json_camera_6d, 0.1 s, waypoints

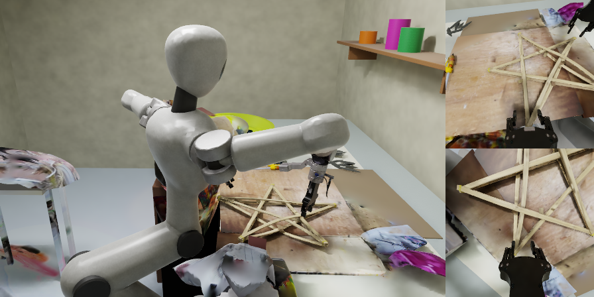R 322 236 1361, -13 90 42, 62 -26 74, 44. L 37 151 1619, 53 81 24, -9 34 -93, 59. Camera 818, 0 -94 -35
{"right": {"position": [0.322, 0.236, 1.361], "rotation": [-0.777, -0.351, 0.522, 0.616, -0.259, 0.744], "gripper": 0.044}, "left": {"position": [0.037, 0.151, 1.619], "rotation": [0.843, -0.472, -0.258, -0.094, 0.343, -0.935], "gripper": 0.059}}

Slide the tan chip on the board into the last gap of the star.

{"right": {"position": [0.327, 0.235, 1.351], "rotation": [-0.776, -0.352, 0.524, 0.620, -0.267, 0.738], "gripper": 0.045}, "left": {"position": [0.037, 0.151, 1.619], "rotation": [0.843, -0.471, -0.260, -0.095, 0.344, -0.934], "gripper": 0.060}}
